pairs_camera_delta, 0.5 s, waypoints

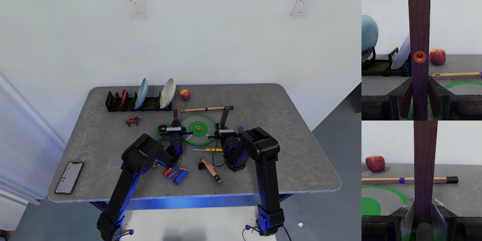R 229 29 992, -5 -73 68, 100 -3 4, 20. L -27 8 961, -5 -77 64, 100 -4 4, 20. Camera 832, 1 -63 -78

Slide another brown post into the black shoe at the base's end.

R: position x=-1 y=-10 z=+13 rotation rx=-0.1 ry=-0.3 rz=-0.4 grip=-20 | L: position x=+0 y=+0 z=+0 rotation rx=+0.0 ry=+0.0 rz=+0.1 grip=-20
